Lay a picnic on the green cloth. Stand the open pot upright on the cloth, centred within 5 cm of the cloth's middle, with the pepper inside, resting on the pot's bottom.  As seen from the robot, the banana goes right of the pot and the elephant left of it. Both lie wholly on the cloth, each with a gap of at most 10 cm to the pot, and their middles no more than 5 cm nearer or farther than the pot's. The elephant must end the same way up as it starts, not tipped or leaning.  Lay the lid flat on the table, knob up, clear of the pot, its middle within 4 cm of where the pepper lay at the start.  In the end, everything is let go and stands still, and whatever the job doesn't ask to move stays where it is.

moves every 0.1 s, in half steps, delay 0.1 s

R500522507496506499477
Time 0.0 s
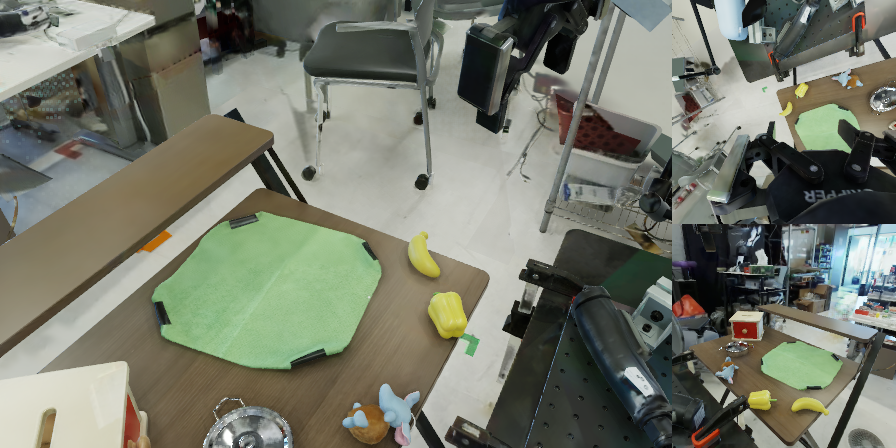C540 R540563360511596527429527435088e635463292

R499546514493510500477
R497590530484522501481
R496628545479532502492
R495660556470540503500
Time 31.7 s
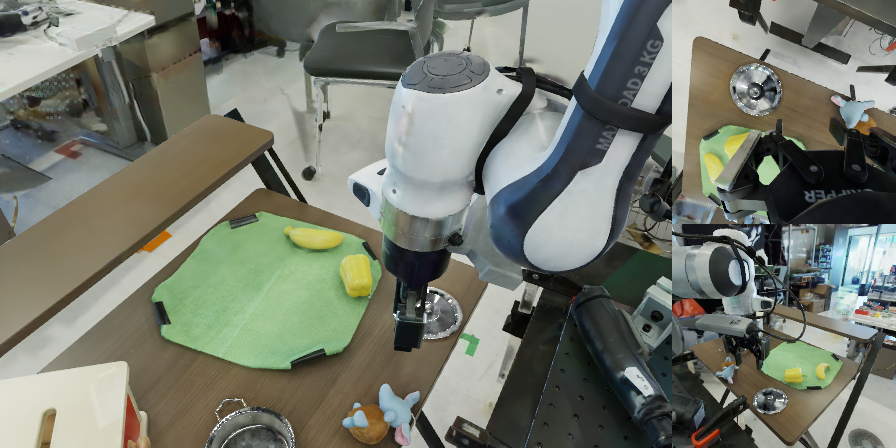C540 R519641358499600508491508401069e579482339

R446476369519480494500
R455484401516486495500
R464490428514490495500
R474494465512496497500
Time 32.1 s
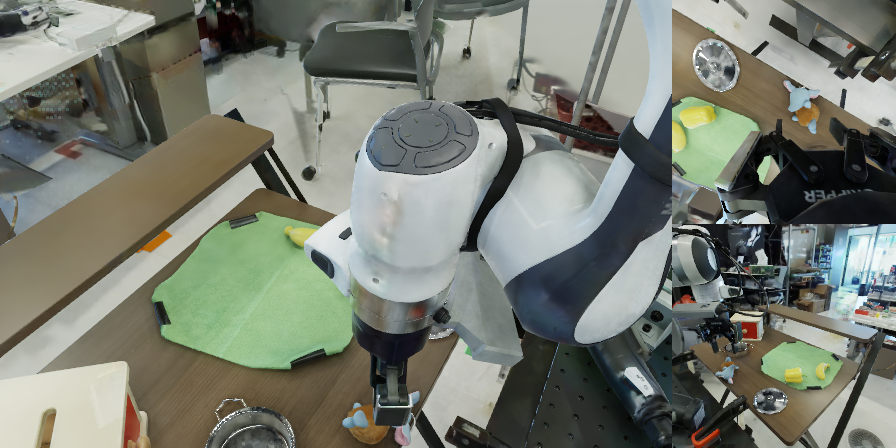C540 R513639339499599514502514401069e575480326

R477496490510498497500
R484498508508502499500
R486498515507504498500
R491500516507504498500
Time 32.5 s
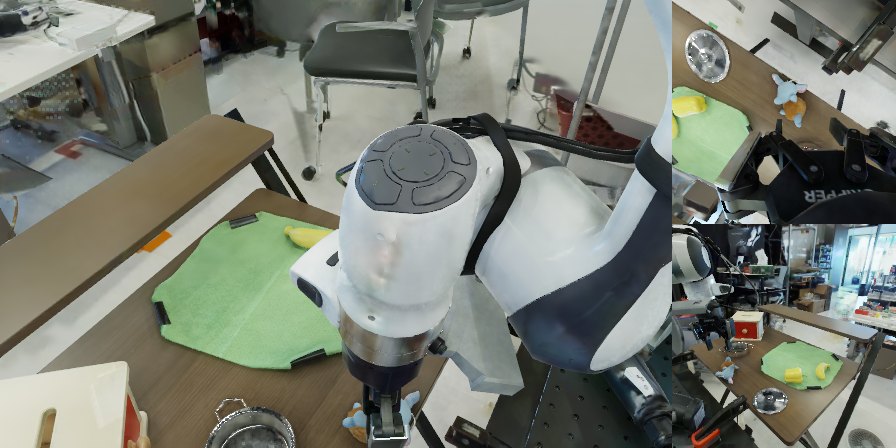C540 R511638334498599516505516401069e574480322

R490500513505504496500
R490500513505504496500
R490500510504504498500
R490500507
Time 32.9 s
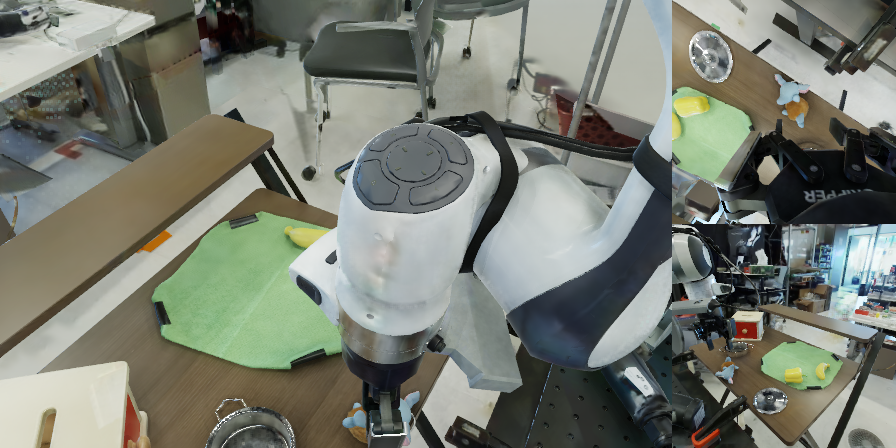C540 R511638335499598518505518402069e574480322

R493502502
R497504500
R498506499
R500506497
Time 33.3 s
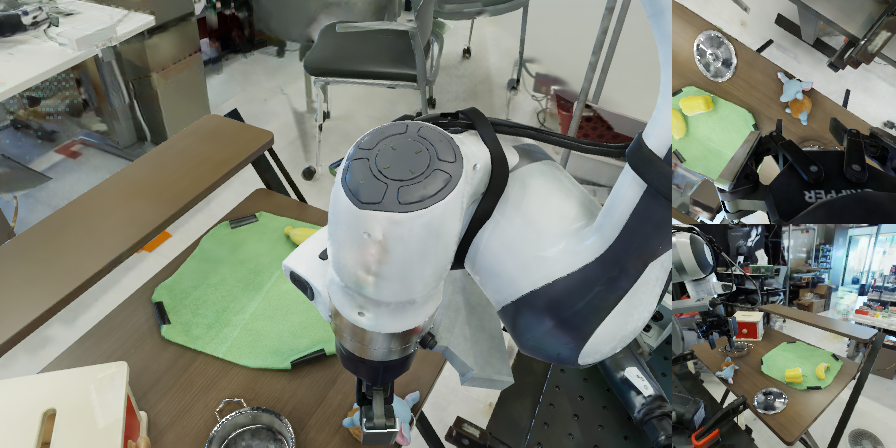C540 R510638336499598519503519402069e574480322

R500506497
R500506497
R498504499
hold
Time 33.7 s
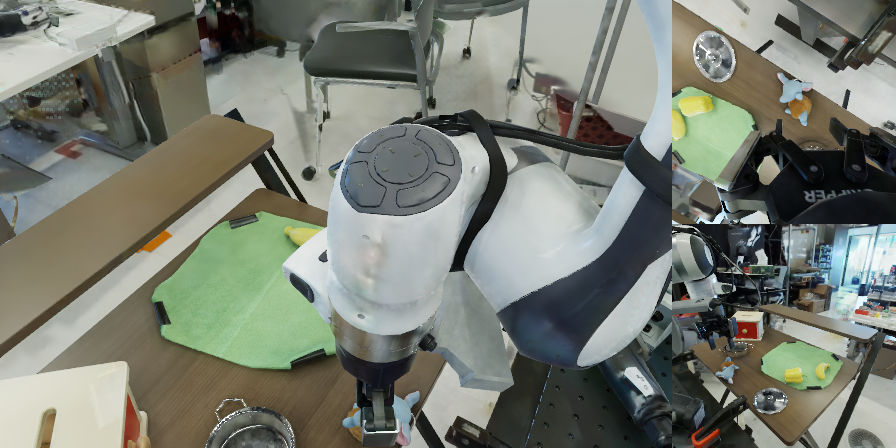C540 R510638336500598519504519402069e574480322

hold
hold
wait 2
R502524504
R501548508
